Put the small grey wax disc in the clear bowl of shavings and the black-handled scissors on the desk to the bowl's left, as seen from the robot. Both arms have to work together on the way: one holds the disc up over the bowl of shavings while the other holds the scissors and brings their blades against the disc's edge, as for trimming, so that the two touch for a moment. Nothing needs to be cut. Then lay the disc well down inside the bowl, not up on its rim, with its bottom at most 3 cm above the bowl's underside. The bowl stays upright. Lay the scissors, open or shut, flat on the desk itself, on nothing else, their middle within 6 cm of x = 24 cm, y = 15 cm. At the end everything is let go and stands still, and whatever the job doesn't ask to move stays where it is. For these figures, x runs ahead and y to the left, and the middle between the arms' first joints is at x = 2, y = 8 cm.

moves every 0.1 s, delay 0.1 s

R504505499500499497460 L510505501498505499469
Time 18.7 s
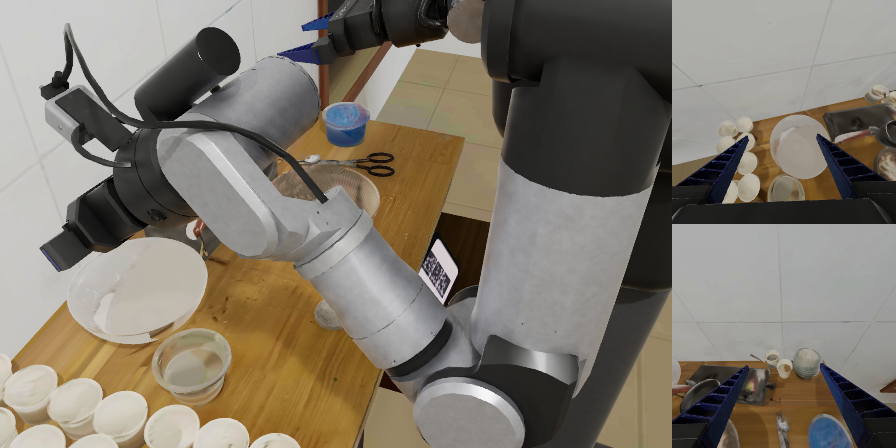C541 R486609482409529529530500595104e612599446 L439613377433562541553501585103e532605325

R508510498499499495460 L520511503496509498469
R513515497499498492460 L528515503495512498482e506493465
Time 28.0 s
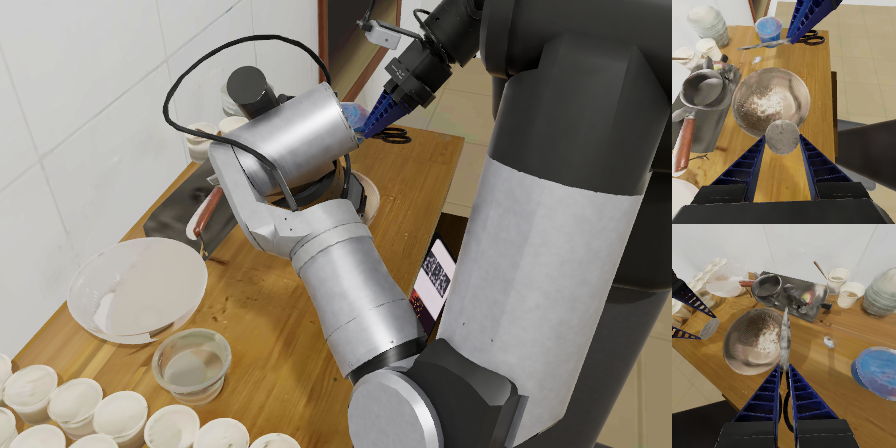C541 R514635457430566472479519596015e625570481 L501637415514572567598501478051e524601315

R496489494495493504490 L498493529508500497490
R498494497497496502490 L499495519505500499490
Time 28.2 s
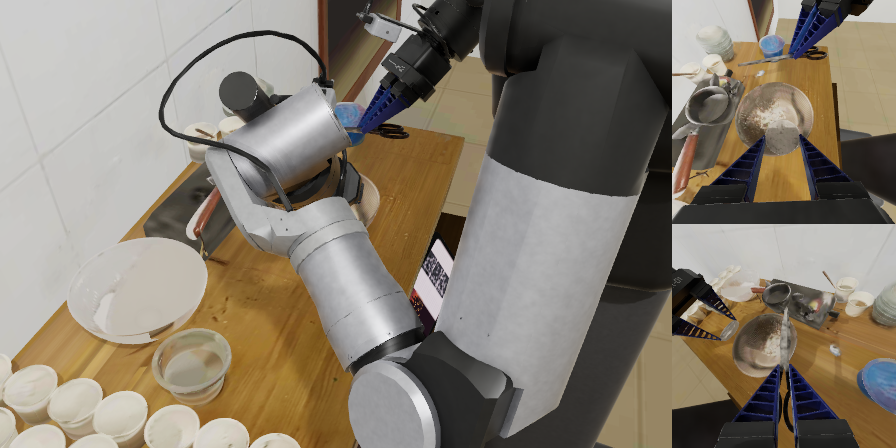C541 R513633455430562465473522594015e624567484 L501635421516567572598500478051e524602318

R499498494498496502490 L500496515504500499490
R501501490497496501490 L500496516504500499490e493499504
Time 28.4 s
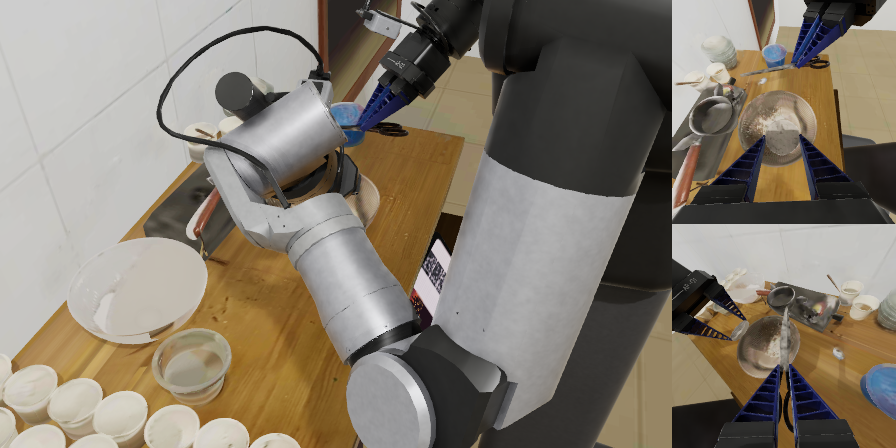C541 R513632454430560462470523592015e623566485 L500634424516565574598501479051e523602320

R501501491497497501490 L500496515504500498490e491498503
R500501493498497501490 L500498510503501499490
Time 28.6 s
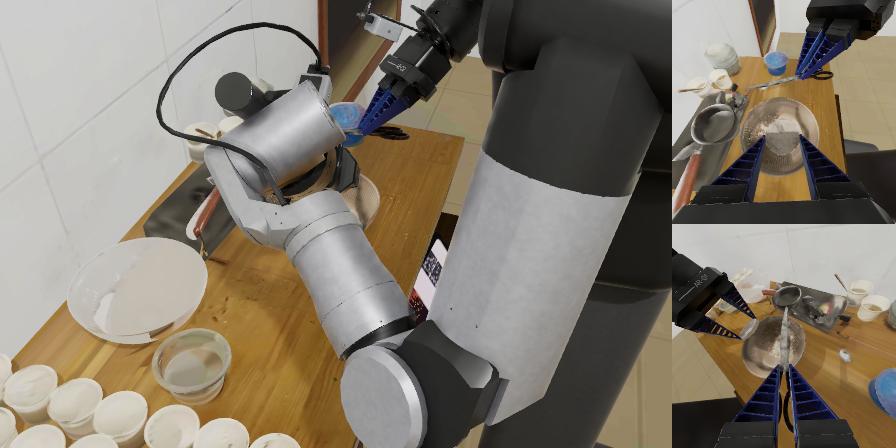C541 R513632451431559458466525591015e622566485 L500633428516562577598500479051e522602321

R500501494498498501490 L500499508
R500500495 L501498508502500499490
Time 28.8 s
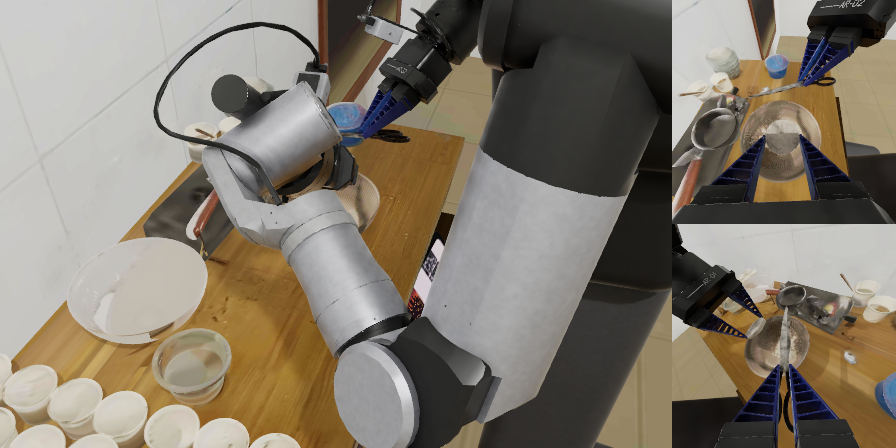C541 R513632450431558456465526590015e622566485 L500633429517561577598501478051e521602322

R500500495499499501490 L500498508
R500500495499498501490 L500498507502500499490e493498499
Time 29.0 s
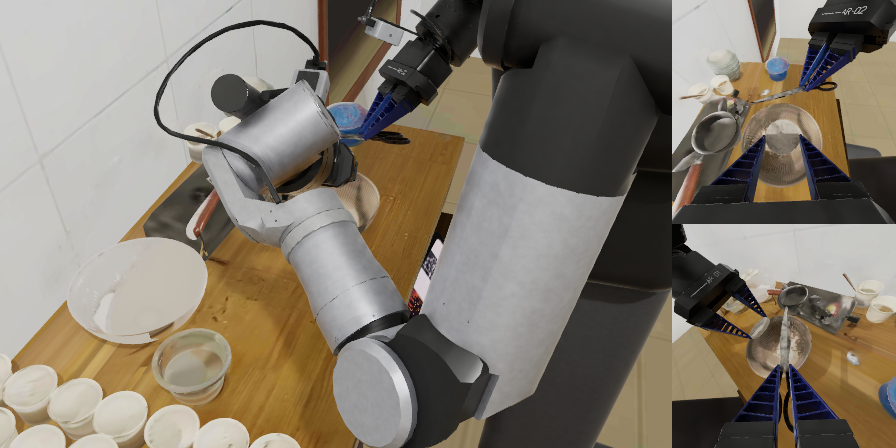C541 R513632449431557455464527589015e622567485 L500633431517560578598501478051e521602322

R500500496498498501490 L501497507e492497498
R500500496 L501499506502500499490
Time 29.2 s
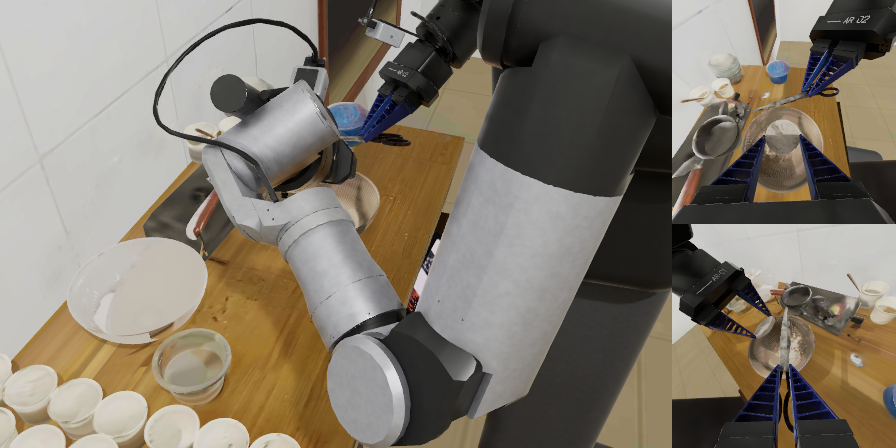C541 R513632448432556453462527588015e622567485 L499632432517559579598501479051e520602322

L501500504
hold
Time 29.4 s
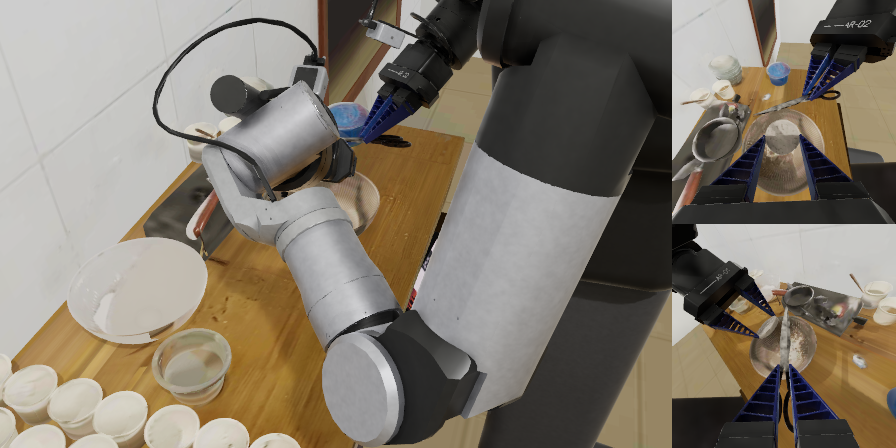C541 R513633448432556453461528588015e622568484 L499632433517558580598501479051e519602322

hold
hold
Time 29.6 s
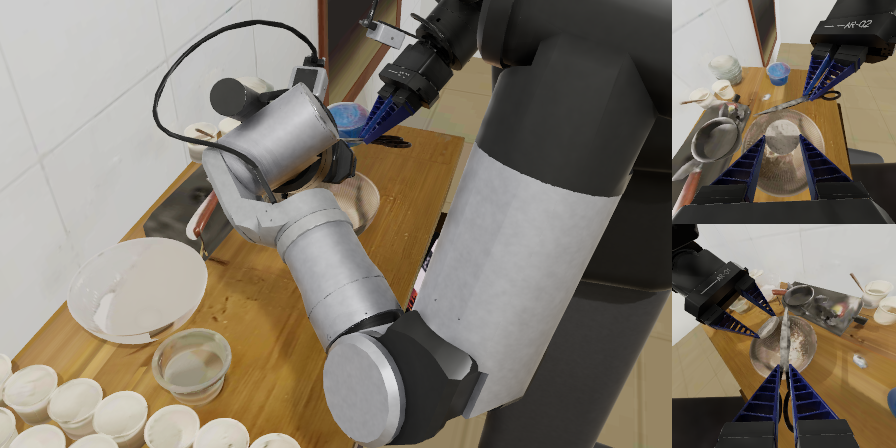C541 R513632447432556453461528588015e622568484 L500632433517557580598500479051e520602322

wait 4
R501501497
R501502495
R501501496
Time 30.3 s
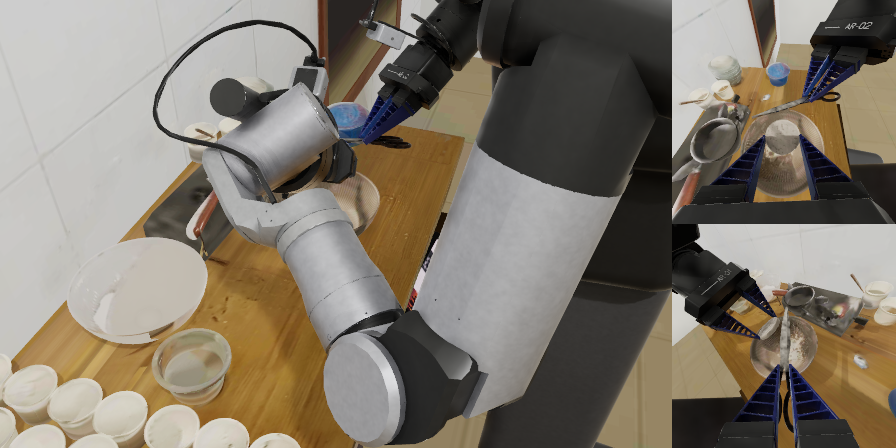C541 R513633447432556453462528588015e622568484 L500632433517557580598500479051e520602322

R501500496
R501501496
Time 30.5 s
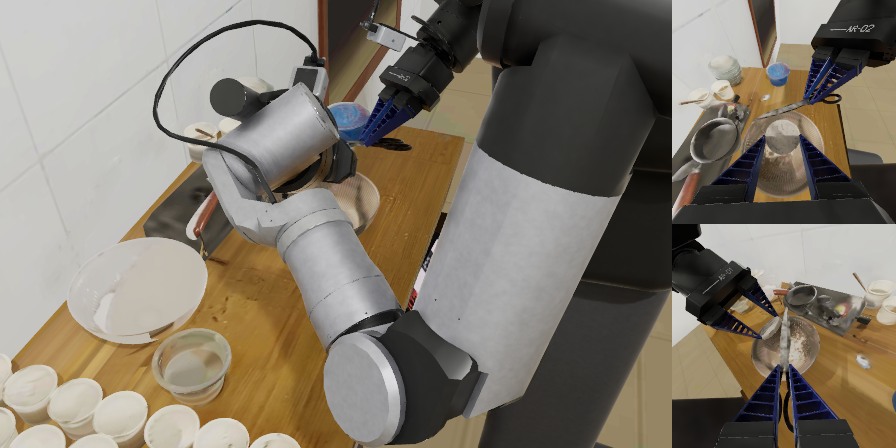C541 R514633446432556453462528588015e622568484 L500632434517557580598500479051e520602322

R501502495
R501502496
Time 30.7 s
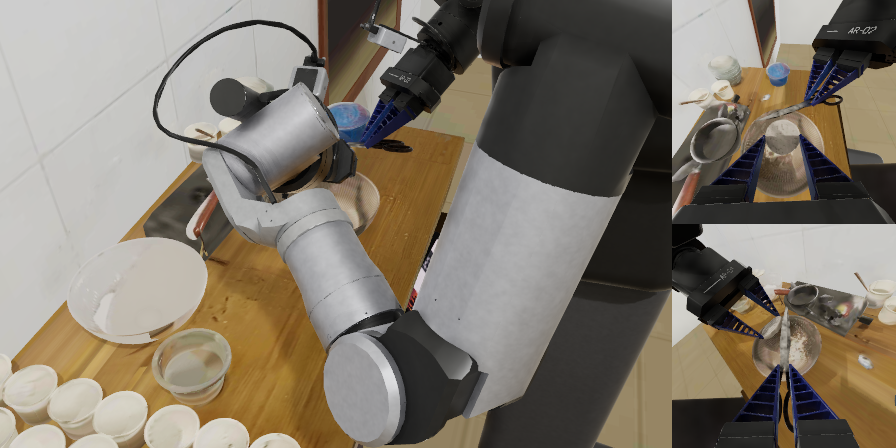C541 R514633445432556453462528588015e622569484 L500632434517557580598500479051e520602322

R501502495
R501502495
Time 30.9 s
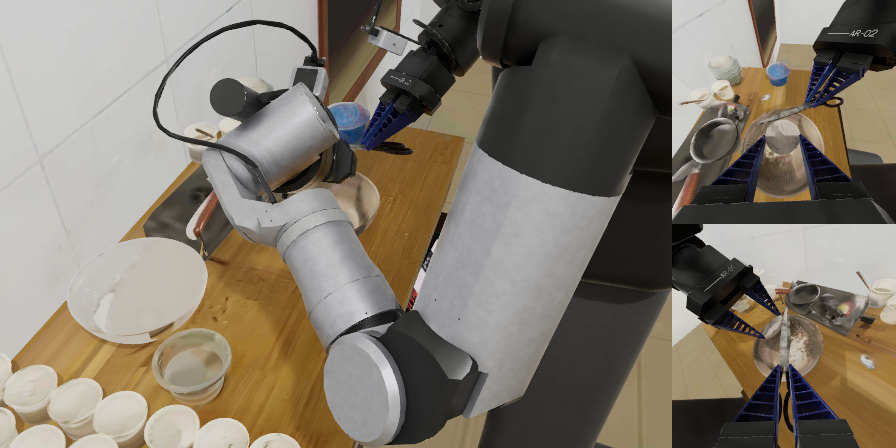C541 R514634444432556453462528588015e623569483 L500632433517557580598500479051e520602322

R502502495
R502503494
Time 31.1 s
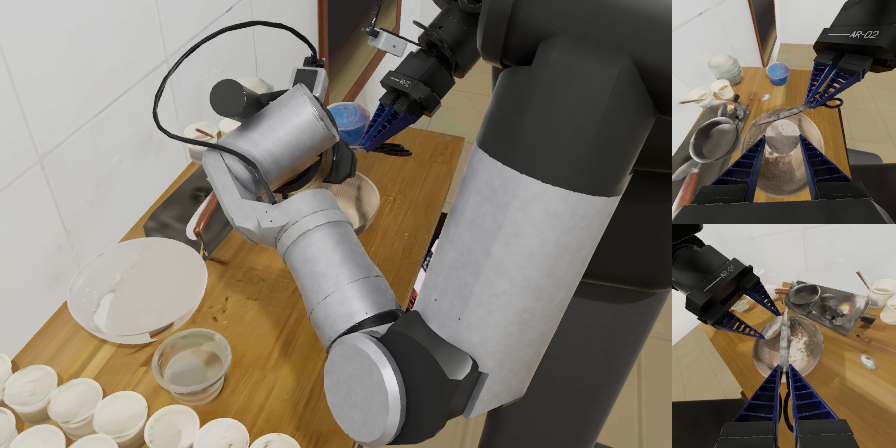C541 R514634444431555453462527588015e623570483 L500632433517557580598500479051e520602322

R500500500500500500490
R500500500 L500498501
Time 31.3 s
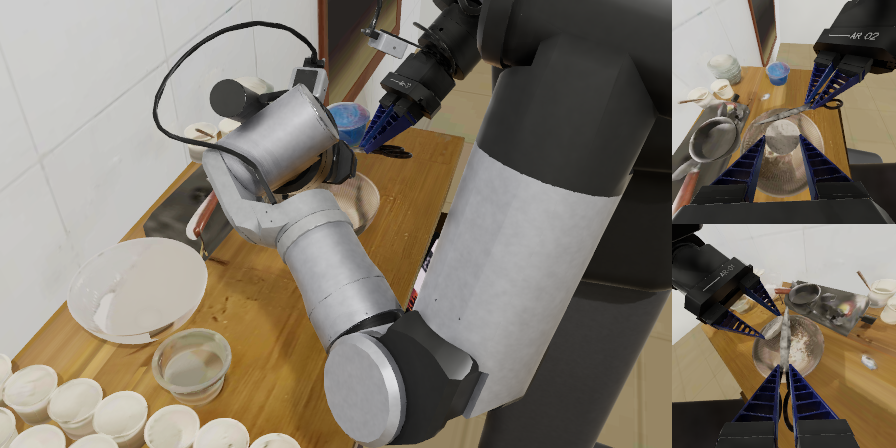C541 R514634444431555453462527588015e623570483 L500632433517557580598500479051e520602322

L500498501
hold
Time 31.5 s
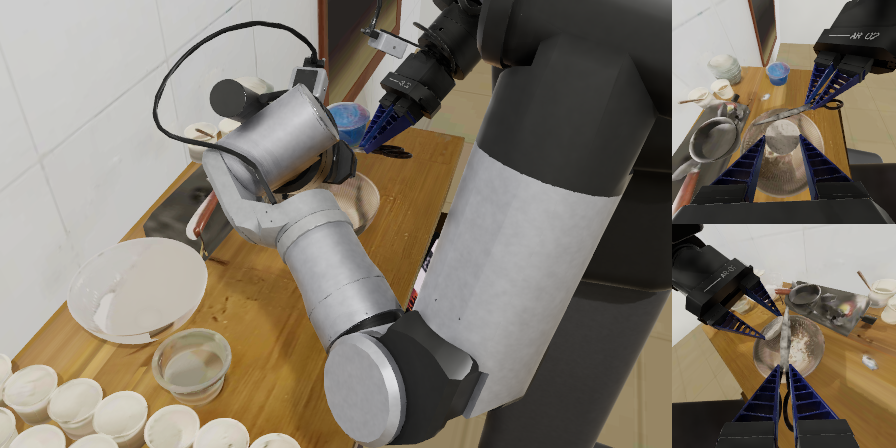C541 R514634444431555453462527588015e623570483 L500632433517557580598500479051e520602322

hold
R501501499
hold
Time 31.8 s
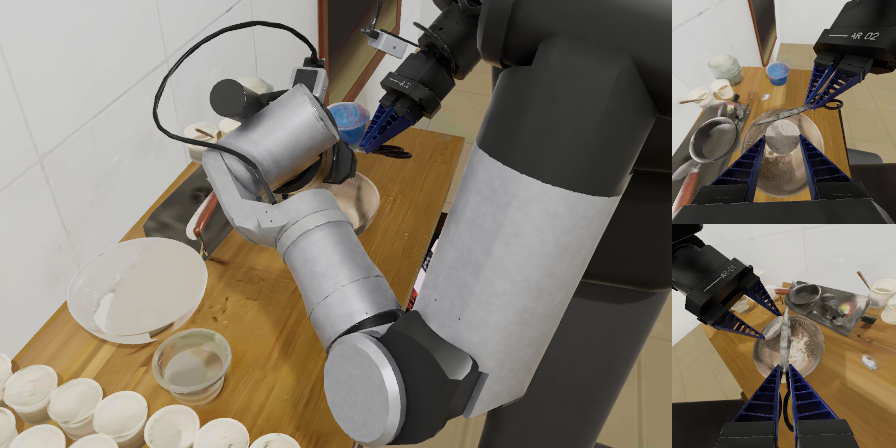C541 R514634444431555454462527589015e623570483 L500632433517557580598500479051e520602322

hold
hold
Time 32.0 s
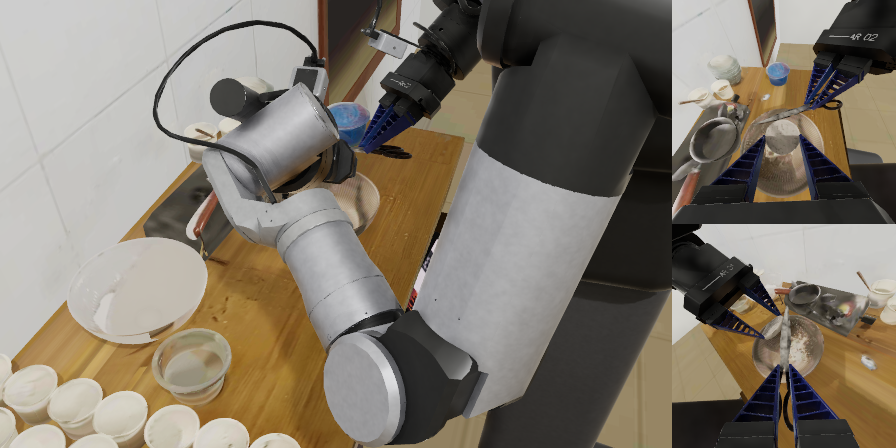C541 R513634444431555454462527589015e623570483 L500632433517557580598500479051e519602322

hold
R501497507 L500504501496499500490
R501494515501501499490 L499509501493497501490
R509498527507504498490 L501517501489496501490
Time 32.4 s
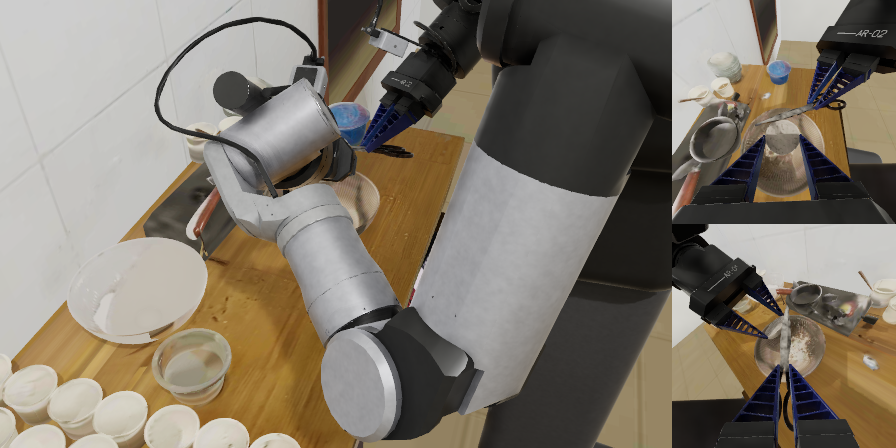C541 R514633446431556454462528589015e624568483 L499633434515561578598500481051e519602324

R518501530510505496490 L502524500485494501490
R514501519506503497490 L501516501489496501490e489497510
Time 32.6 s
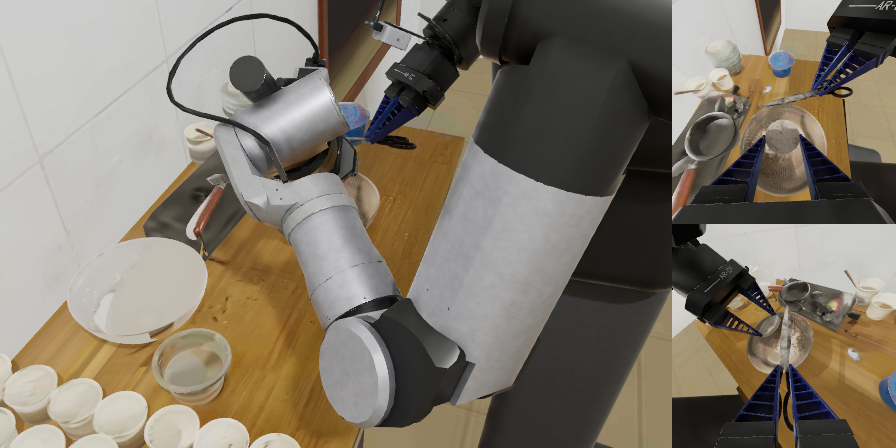C541 R517634450432560458465524591015e625565484 L499636434512567574599499485051e518602327

R513501518507503498490 L502517500488496500490e485495511
R520503523509505497490 L498526498483493501490
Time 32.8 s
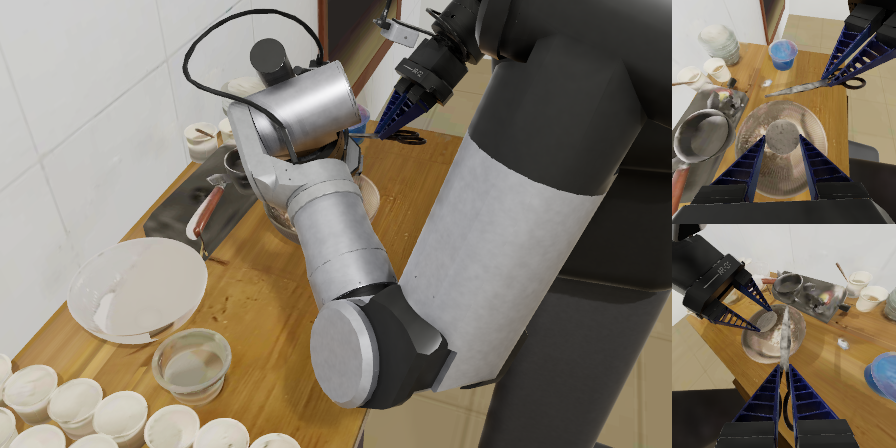C541 R520634454432563463468520593015e628561484 L500639435509572568599498488051e517601330

R518502519508505497490 L501528499482493501490
R511501513506503498490 L501527498482493501490
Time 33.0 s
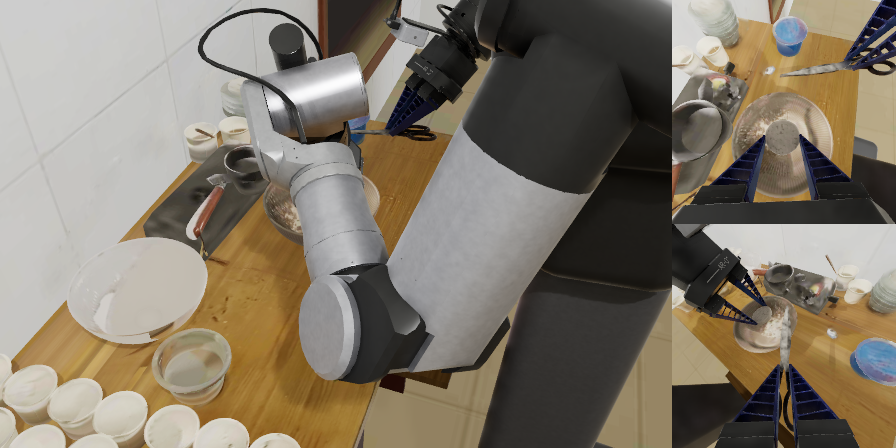C541 R525635458433568469472515595015e631559483 L499644435505580560600498494051e515601335

R504499507503501500490 L500525497485494501490e485491521
R500499504 L500523497488496501490e483490515
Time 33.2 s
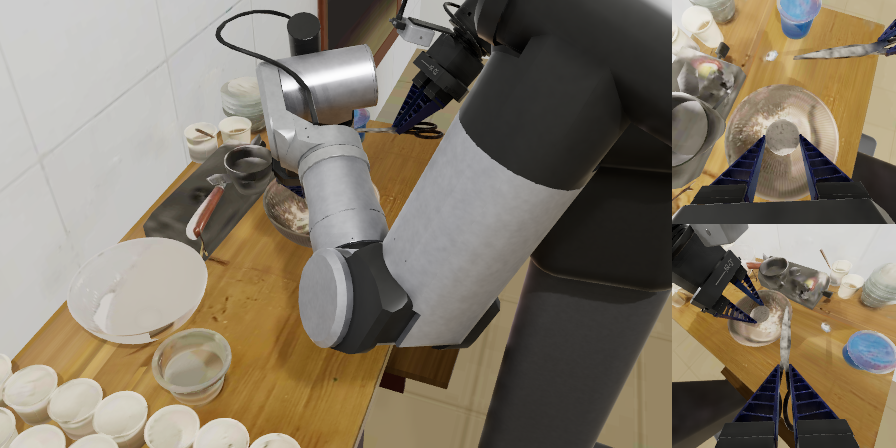C541 R527636460434569472473512596015e632558481 L500649436502586550600498500051e514600341

R498498502 L497524495492498502490
R498498502 L499523496496499501490
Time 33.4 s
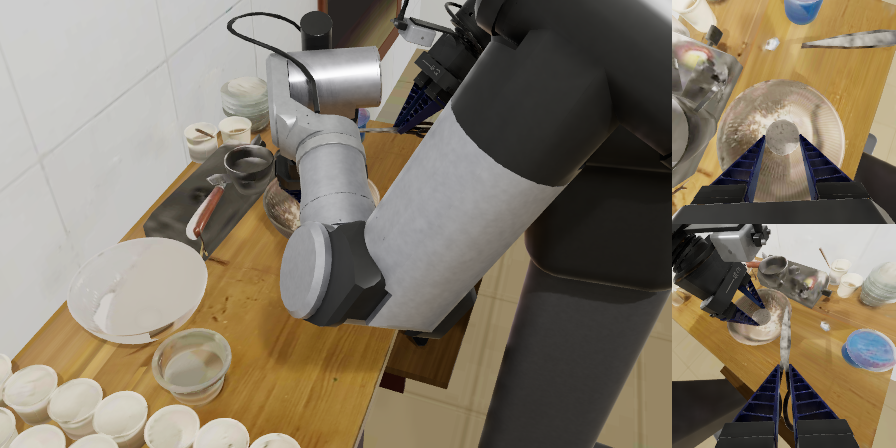C541 R527636460434570473473512596015e633557481 L500653436499590544600500502051e511598343

R498498502 L500517496e492497496
R498499503 L500512496e488495496
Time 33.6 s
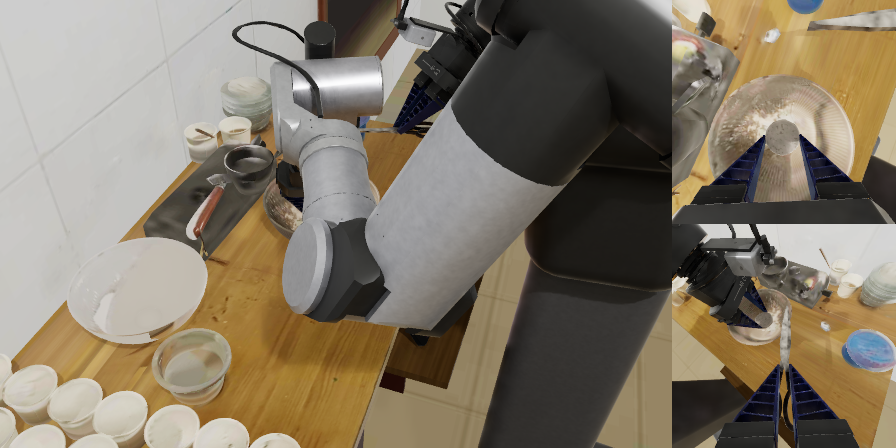C541 R527636460434570473473512596015e633557481 L500656436499590543600500503051e510598344

R498499503 L497507495499500500514
R498498503 L498505495499500500510
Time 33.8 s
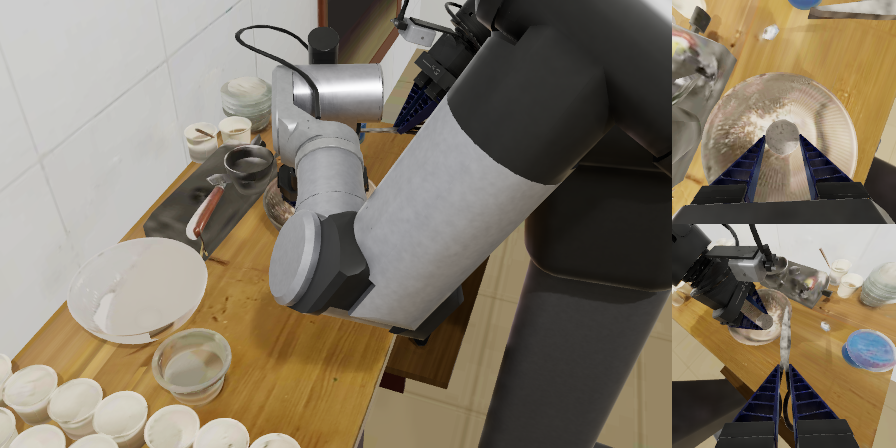C541 R527636460434570473473512596015e633557481 L500658436499590543600500502052e508597343

R498498503 L498504496499500500507
R498498503 L498503496
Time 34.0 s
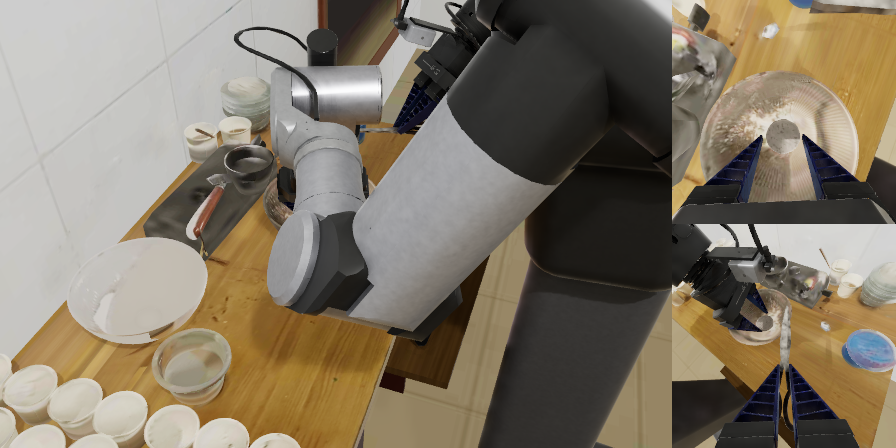C541 R527636460433569473473512596015e633557481 L500658436499590543600500502061e508597343

R498499503 L498503496
R498499503 L498504496
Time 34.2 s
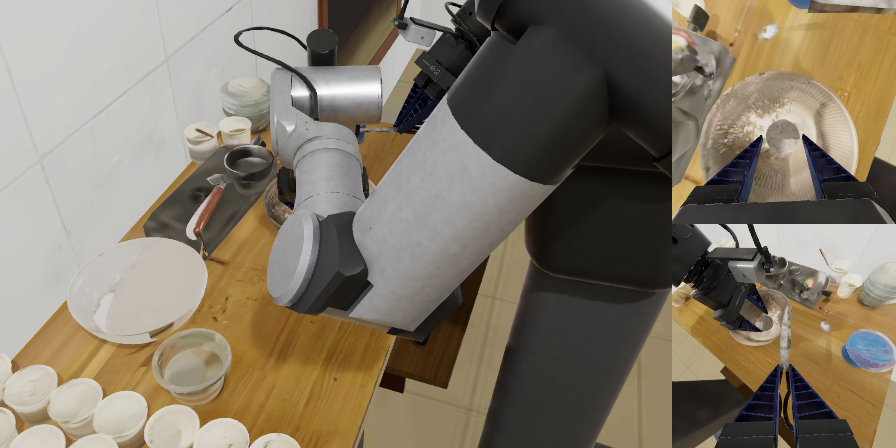C541 R527636460433569473474512596015e633557481 L500658436499590543600500502061e508597343

R499499502 L498491492
R499499502 L498479488
R499499502 L497470486
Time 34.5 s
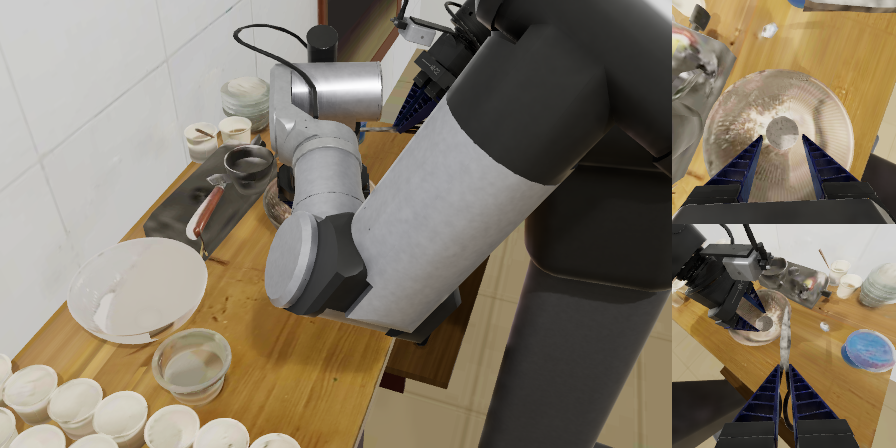C541 R527636460433569473474512596015e633557481 L500654433500590543600500502061e507596342

R499499502 L497469484
R499499502 L496470484e483490490
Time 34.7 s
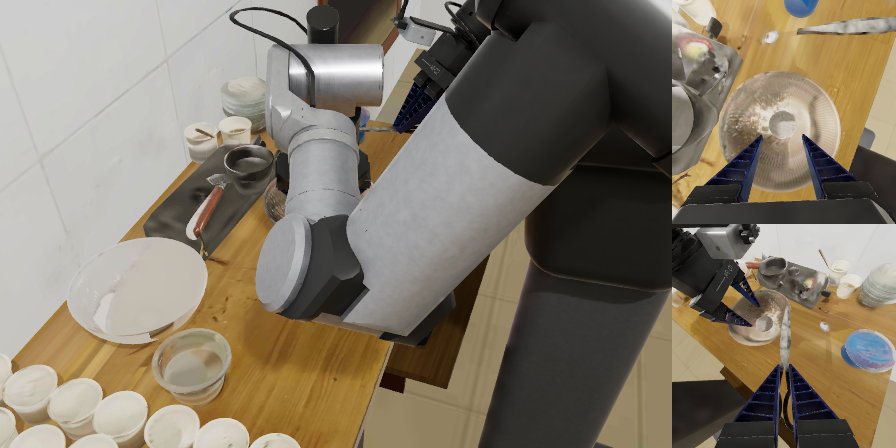C541 R527636460433569473474512596015e633557481 L500648431500590543600499502061e505596340

R496500493501499500490 L491475479e483489483
R494501484501498500490 L486480473500499501500
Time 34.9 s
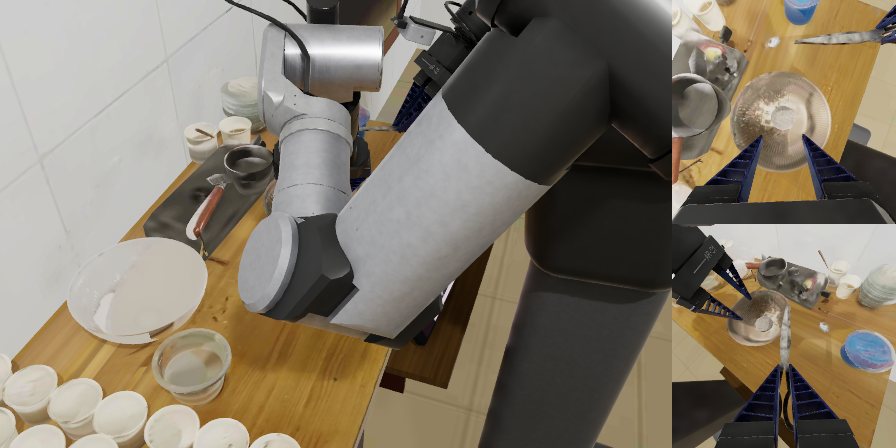C541 R527636460434570474473511596015e633559481 L499641427500590543600499502061e502593337

R493500478500497501490 L485483471
R491500473501496500490 L485487469
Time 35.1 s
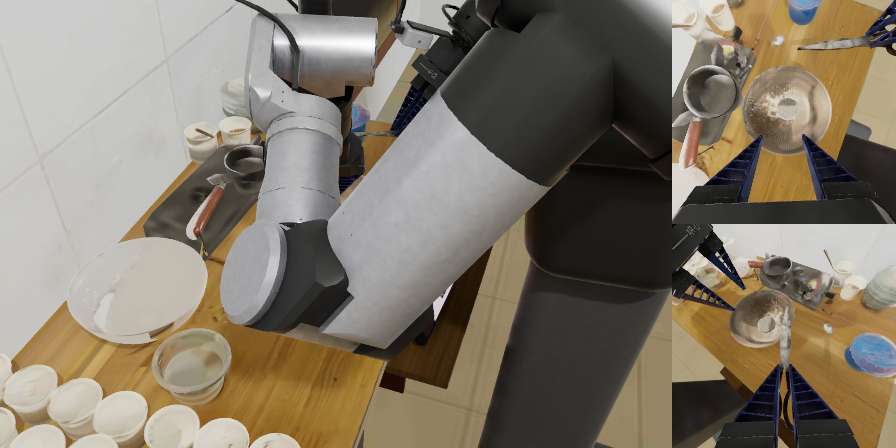C541 R526636457434570473472511595015e632561480 L497638423499590544600500503061e500592333

R489501467501495500490 L483489468500498500500
R488499464501494501490 L482491467e492487467
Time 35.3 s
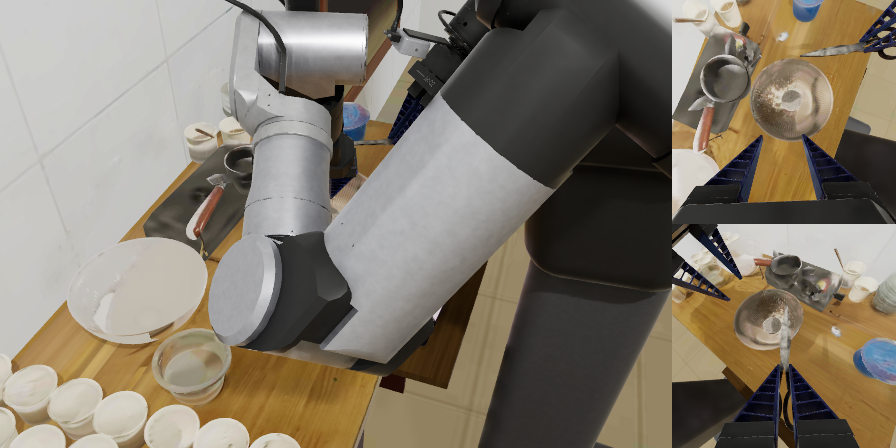C541 R524637451435571472469509595015e631566478 L494635417499590544600499503061e499591328

R489501465501494500490 L481491468500498501500e492485466
R488500464501494500490 L479491469
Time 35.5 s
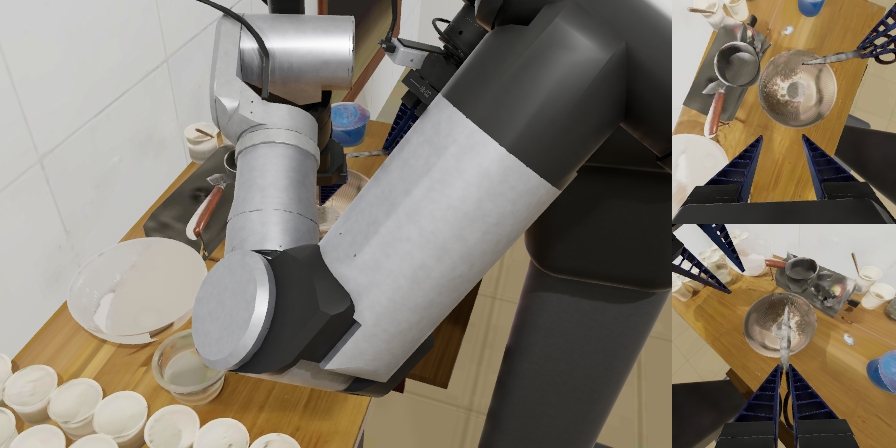C541 R521637443437571470464508593015e627573476 L489632409498590544600500505061e497588319

R488500464501495500490 L481492469500498500500
R488500463501495500490 L479493469500496500500
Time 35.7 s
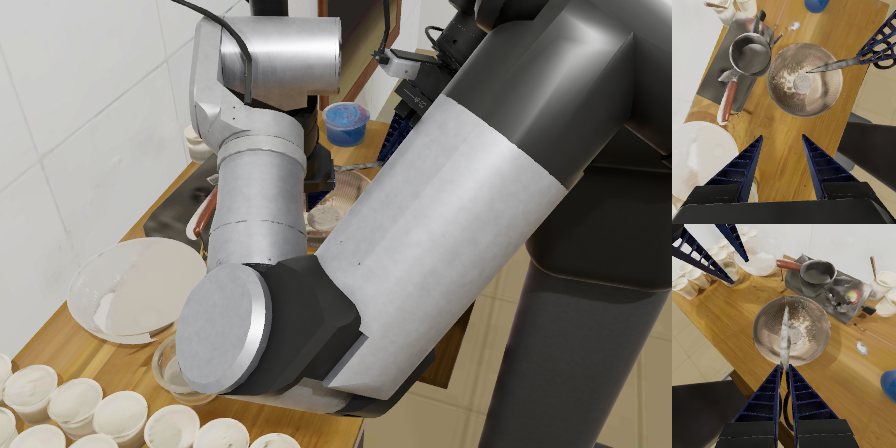C541 R520638437438572469462507592015e625578474 L487630405498589545600500505061e496586315

R489500463501494500490 L477494469500495500500
R489500464501494501490 L477495470500495500500
